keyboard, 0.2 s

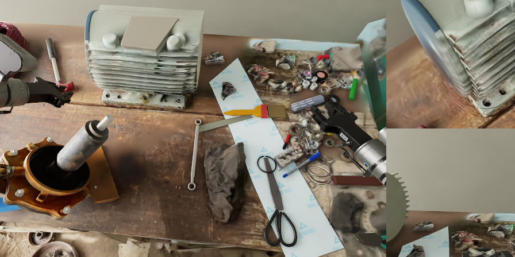R 330 497 341, -30 27 92, 95 8 29, 38. L -344 500 398, 18 76 62, 77 29 -57, 19. Camera 648, 0 87 50, 100 0 0

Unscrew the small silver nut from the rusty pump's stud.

R> a22 r8 s7 q2 j1 x1 L> d1 r4 s12 k3 e2 j6 x1
